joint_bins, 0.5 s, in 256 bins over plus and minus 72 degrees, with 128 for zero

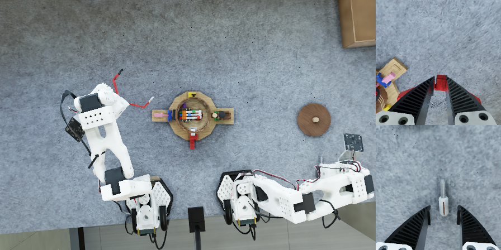R joints 86 13 7 70 -12, 16 -333 27, 0 0 -100, -17 -99 0, 23. L joints -11 15 -20 91 35, 235 159 86, 8 -1 -100, 73 68 5, 9. Camera 156 -9 696, 1 1 -100, -10 -100 -1

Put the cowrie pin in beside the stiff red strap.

128 128 128 128 128 51 172 107 146 132 103 0
